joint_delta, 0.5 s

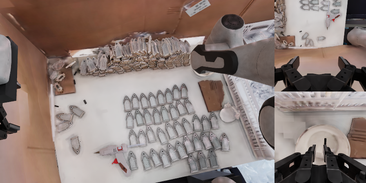R joints 4 26 -10 -124 1 152 38, 574 -355 56, 4 -7 -100, -100 0 -4, 18. L joints 0 -32 -1 -117 0 83 44, 358 274 511, -4 2 -100, -100 0 4, 85. Camera 215 44 901, 31 -6 -95, -19 -98 0

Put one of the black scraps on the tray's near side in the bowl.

R582364515390443470543518
